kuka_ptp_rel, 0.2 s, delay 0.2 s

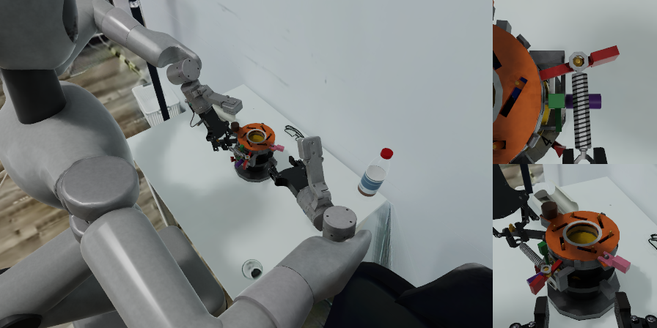R joints 79 87 -98 -96 72 -10 58, 400 -245 270, 31 90 -31, 94 -33 0, 49. L joints -93 38 107 -110 -88 43 1, 380 -19 166, 17 -50 -85, -95 -32 0, 14. Camera 21 -565 878, 39 49 -78, 78 -63 0

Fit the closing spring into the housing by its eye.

R: GRIP(50.1)
L: PTP_REL {A1 0.31, A2 -0.10, A3 0.15, A4 0.07, A5 0.19, A6 -0.24, A7 0.14}
L: GRIP(0.0)
